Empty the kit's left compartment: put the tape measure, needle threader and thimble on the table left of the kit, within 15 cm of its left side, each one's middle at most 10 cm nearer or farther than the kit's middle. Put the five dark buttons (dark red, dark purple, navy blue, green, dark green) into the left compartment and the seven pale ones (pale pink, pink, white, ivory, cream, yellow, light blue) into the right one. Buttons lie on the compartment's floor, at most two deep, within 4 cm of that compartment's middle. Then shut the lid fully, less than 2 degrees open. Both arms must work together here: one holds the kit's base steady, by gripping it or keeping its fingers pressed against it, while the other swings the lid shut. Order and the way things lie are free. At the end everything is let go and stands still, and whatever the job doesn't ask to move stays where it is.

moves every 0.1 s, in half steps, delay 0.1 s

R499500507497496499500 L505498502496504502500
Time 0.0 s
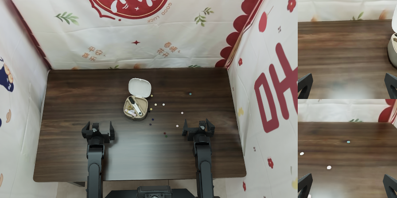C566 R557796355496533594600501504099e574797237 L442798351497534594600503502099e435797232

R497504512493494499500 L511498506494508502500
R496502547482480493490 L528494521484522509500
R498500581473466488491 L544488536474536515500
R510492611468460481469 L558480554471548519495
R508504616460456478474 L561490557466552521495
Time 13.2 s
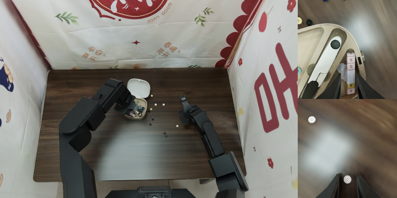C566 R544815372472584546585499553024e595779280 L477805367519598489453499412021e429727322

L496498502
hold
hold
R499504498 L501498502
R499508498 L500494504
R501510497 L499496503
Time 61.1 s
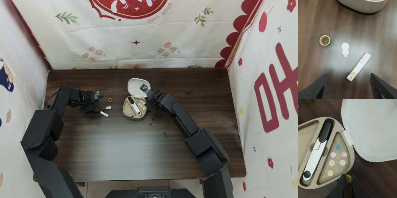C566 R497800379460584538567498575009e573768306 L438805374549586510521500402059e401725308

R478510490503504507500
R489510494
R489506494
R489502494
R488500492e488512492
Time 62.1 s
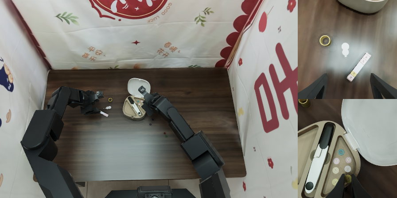C566 R495803378459582540569499573009e570772303 L438805374549586510521500402059e401725308

R492496497
R496496500
R498496501
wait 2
R497506497
R494512496
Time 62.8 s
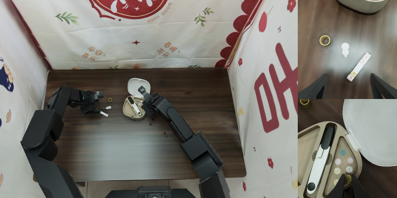C566 R495803378459582540569499573009e569773303 L438805374549586510521500402059e401725308

R496512495499500498512
R500510496499500498512
R499504498499498498508
R501506497
R502504499
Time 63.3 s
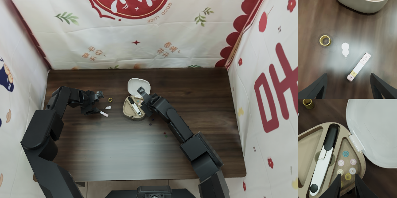C566 R494803377458581540568500573019e569773302 L438805374549586510521500402059e401725308

R503504501
R503490501
R503478501
R507466495503502501500
R511460485503504501500
R541466452503510501500
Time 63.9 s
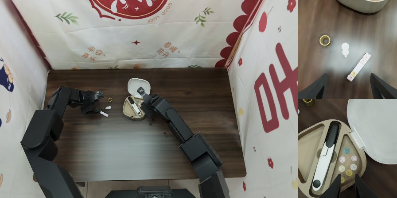C566 R494799375460583539569499572019e571775298 L438805374549586510521500402059e401725308

R566488415501516502500
R601514385501520497505
R615518377501524497505
R598522384504520498500
R583534395504516500500
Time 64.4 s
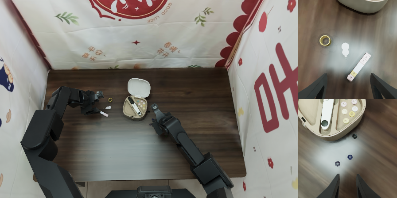C566 R513804349468584544582501558023e583785279 L438805374549586510521500402059e401725308

R557544434502510499500e556508422
R540550466501506497500e540498457
R521536493
R514536496
R513530495498500494500
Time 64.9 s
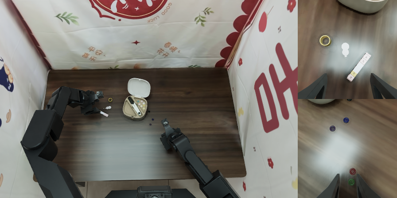C566 R520811341468582548585502553023e591788265 L438805374549586510521500402059e401725308

R515520494497500493500
R511510495
R510508498
R510508498
R510508498
R511506500
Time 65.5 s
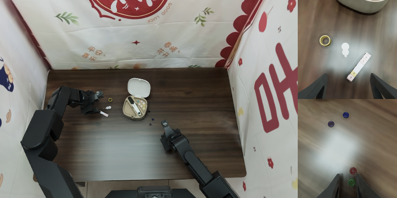C566 R520814340470583547585501553023e591788264 L438805374549586510521500402059e401725308

R509504501
R504502500
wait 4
R504504498
R507508497
R507512495
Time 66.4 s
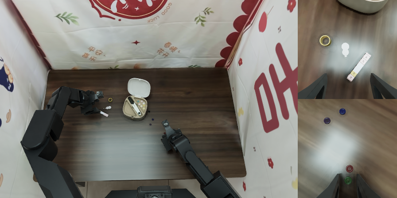C566 R522814340471583547585500553023e592788264 L438805374549586510521500402059e401725308

R501514493
R498512496
R498512496
R498510494498500501495
R499512494498500501495
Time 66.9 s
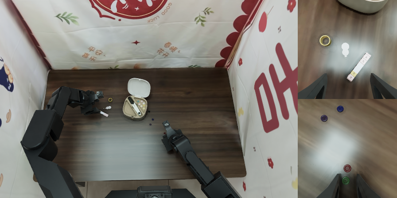C566 R522816340471583548585499553022e592788264 L438805374549586510521500402059e401725308

R499510494498500501490
R501510493496500500493
R502510495496502500492
R502508495
R500506496
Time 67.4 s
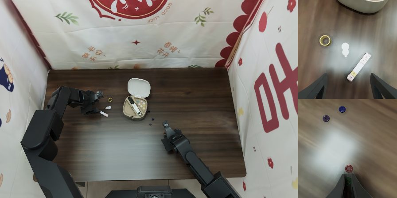C566 R522816340470583548584499554009e592788264 L438805374549586510521500402059e401725308

R500506496
R500484496
R500462496
R489422509503498503500
R474388522507496506500
R433378557512490508500
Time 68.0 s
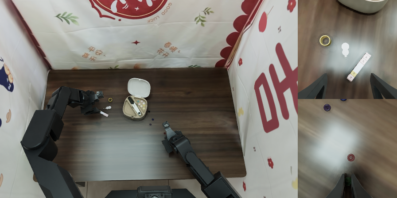C566 R523811337474588541585500553009e590787269 L438805374549586510521500402059e401725308

R400390586515486509500
R361430598511480511500e409470628
R349472595506478508500e402462622
R362492600503480501500
R358492600501480502500
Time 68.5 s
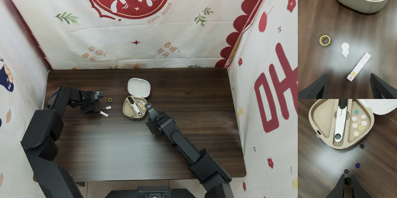C566 R500798358465583543577499563009e576781290 L438805374549586510521500402059e401725308

R369494591501482502500
R384500580501486502500
R428512550500492500500
R458518524
R478510509
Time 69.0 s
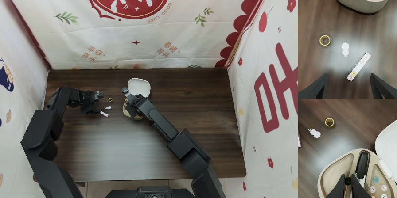C566 R476803376460583540570499571009e556770307 L438805374549586510521500402059e401725308

R479504502e492486512
R473484498502494506500e495486513
R483482501503494501500
R487480505
R484478504
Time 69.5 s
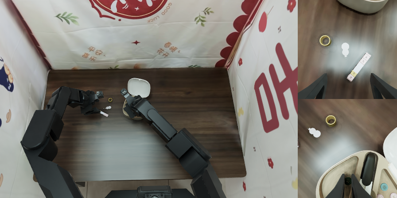C566 R474805376459583538569501572009e555769308 L438805374549586510521500402059e401725308

R487478505
R487478505
R490480507
R490486502
R490492498
R492494497
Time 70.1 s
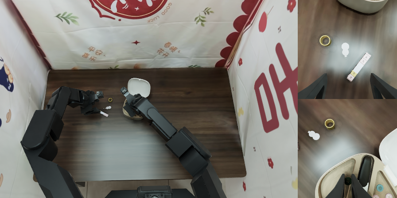C566 R474804377459582539569500572009e555768309 L438805374549586510521500402059e401725308

R492494497
R492496497
R495496498
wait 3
R496508500
R494518501
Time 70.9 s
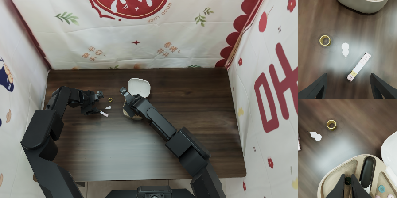C566 R473803377459582539569500573009e555768309 L438805374549586510521500402059e401725308

R496516500500500500512
R502516499499500498512
R506512499499502498508
R506512499
R506512498
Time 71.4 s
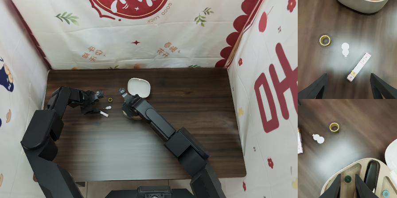C566 R472804377457581540568500573019e554768309 L438805374549586510521500402059e401725308

R506512498
R504496500
R505480502
R509466496
R516456491501504502500
R552466469503512503500
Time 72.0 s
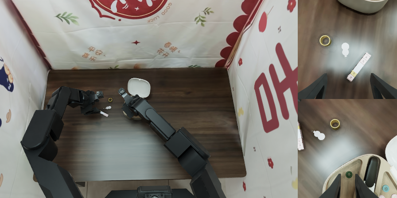C566 R472801374460583538569500573019e557770306 L438805374549586510521500402059e401725308

R587484450503522503500e581542455
R632506426500528500500e608558428
R642508415498528496500
R628502407502528504505
R624502413504528505505
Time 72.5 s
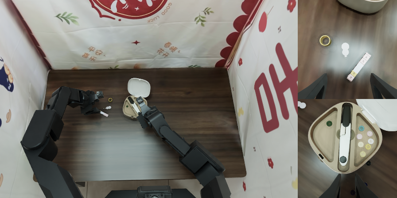C566 R498800358471584546585500553021e574779293 L438805374549586510521500402059e401725308

R620526420501526502500
R612544431500524500500
R574552455500516500500
R545552474499508498500
R525540493e520500481
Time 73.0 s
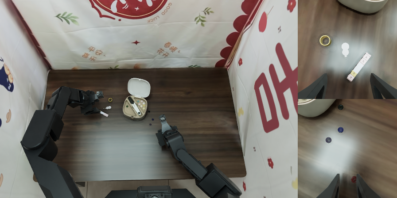C566 R517810343477583551592501540023e588786274 L438805374549586510521500402059e401725308

R523536499e518496490
R525528498
R517518495
R515512494
R515510494
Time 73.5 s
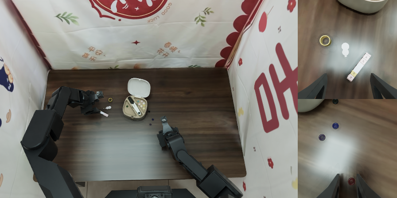C566 R519813344478583551592501538023e589786272 L438805374549586510521500402059e401725308

R515510494
R516510496
R513510495
R507506497
R504504498
hold
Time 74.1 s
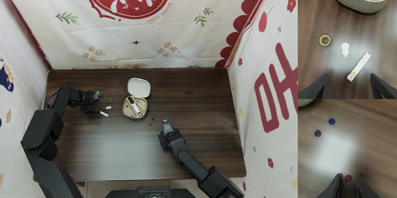C566 R520814344479584551593500538023e590786272 L438805374549586510521500402059e401725308

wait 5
R500504500
R502508499
R502510499
R502510499
R500508500
R500510500
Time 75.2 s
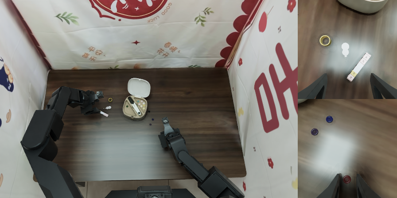C566 R521816344479583551593500537023e590786271 L438805374549586510521500402059e401725308

R501512497500500500495
R501512497500500500495
R502512495497500499490
R499510494496500500493
R498510494496500500492
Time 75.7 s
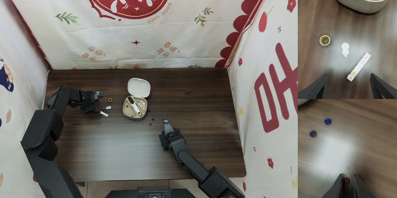C566 R521816345479582553593500537012e591786271 L438805374549586510521500402059e401725308

R495508493496500500495
R493508494
R493506494
R492484492
R493462494
R482424508503496501500
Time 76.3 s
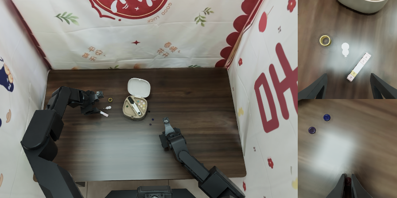C566 R522816342480585548593501537009e590785273 L438805374549586510521500402059e401725308

R473392518508496503500
R434384550515490504500
R397402565513484505500
R362442574509480507500
R352474581507480506500
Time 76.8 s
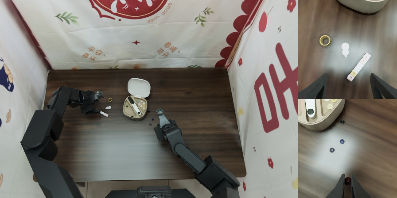C566 R511799350477584550590499543009e583782284 L438805374549586510521500402059e401725308

R358496580501482502500e393460591
R359496582500482500500e390450588
R376494577504484498500
R386502564501486502500
R428518539499490498500
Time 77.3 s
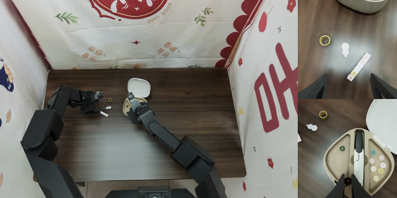C566 R479798369467582547582500557009e560774303 L438805374549586510521500402059e401725308

R460522524
R480516509
R482506503
R476490499e491488510
R474486496e491488510
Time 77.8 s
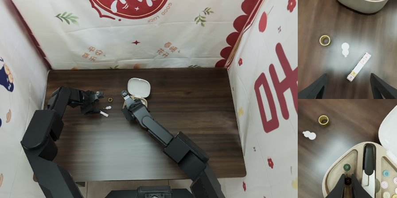C566 R474806372467583545581501559009e553771306 L438805374549586510521500402059e401725308

R481478502504496500500
R486474508
R486476508
R486476508
R486482504
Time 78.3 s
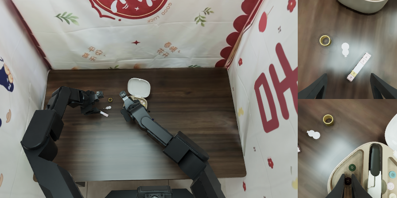C566 R473805373467583545580500559009e553770307 L438805374549586510521500402059e401725308

R487490499
R488492497
R493494499
R497496499
hold
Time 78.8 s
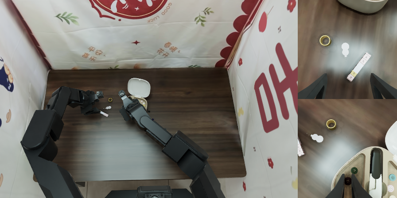C566 R472804373466582546580500560009e552770307 L438805374549586510521500402059e401725308

hold
R497508503
R495518504
R496516502500500500512
R501514497497500499512
R504508498497500499508
R504508498
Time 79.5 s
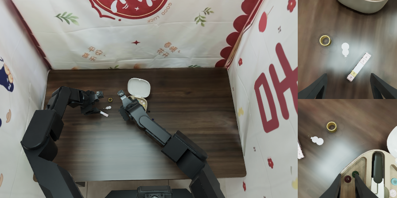C566 R471804373465581547580500560019e551770307 L438805374549586510521500402059e401725308

R504508498
R504508498
R504494498
R502480499
R508464499
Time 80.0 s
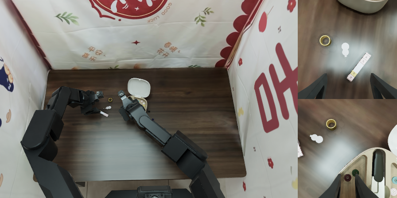C566 R471805373466583545580500560019e552770307 L438805374549586510521500402059e401725308

R514452498
R550464490503496503500e562498502
R588482482502496499500e596506490
R640506482503496492505
R638514467501494497505
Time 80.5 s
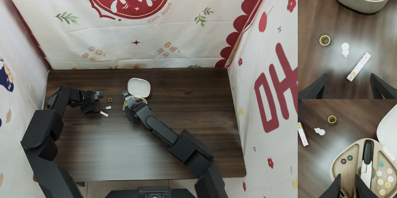C566 R480798369465583544577500563020e562769307 L438805374549586510521500402059e401725308

R621532457498494501500
R610538462498496501500
R576542479
R545546487499500498500
R521548493
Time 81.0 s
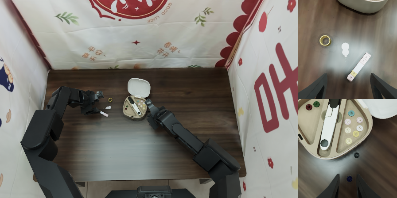C566 R503806362463583541574499567023e585772298 L438805374549586510521500402059e401725308

R516552497
R516548496e498518481
R514542492e498516481
R508524494
R504506500
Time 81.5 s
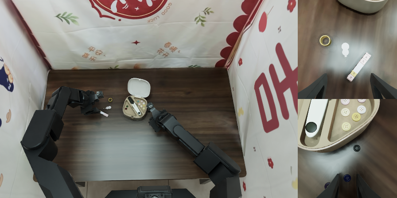C566 R506815362464584540574499567023e585774295 L438805374549586510521500402059e401725308

R502500499
hold
R500506500
R497512497
R498516494
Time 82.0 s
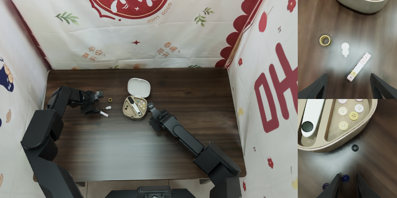C566 R506815362464584541574499567023e585775295 L438805374549586510521500402059e401725308

R500516496
R503516497
R501516497
R502516495500502500495
R504516494497502499495
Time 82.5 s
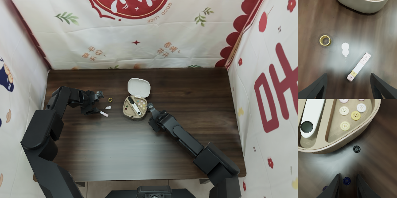C566 R505816363463583542574499567022e585775294 L438805374549586510521500402059e401725308

R503516492497500499490
R504514494497500499493
R508514492497502497492
R508514494
R508512494
